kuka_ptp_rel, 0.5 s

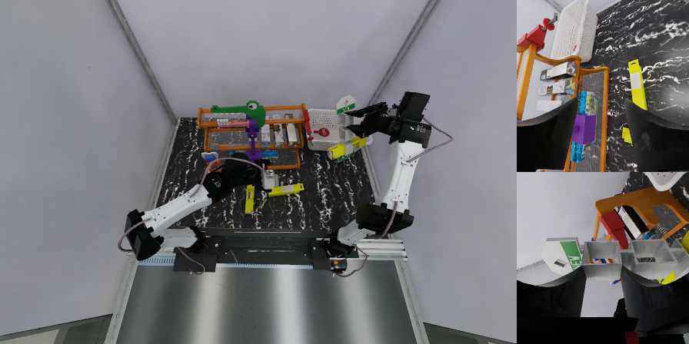R joints -18 92 118 -64 -37 64, 387 -293 421, 78 38 -50, -44 -24 -87, 47. L joints -50 70 60 -11 17 44, 239 -17 280, 36 -87 -35, -81 -10 -58, 66. Camera -152 17 975, 49 2 -87, 3 -100 -1

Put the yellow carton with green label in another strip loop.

R: PTP_REL {A1 0.03, A2 -0.61, A3 -0.79, A4 0.24, A5 0.40, A6 0.56}
R: GRIP(0.7)
L: PTP_REL {A1 -6.17, A2 0.93, A3 -4.33, A4 -2.10, A5 -15.44, A6 -18.37}
L: GRIP(66.8)
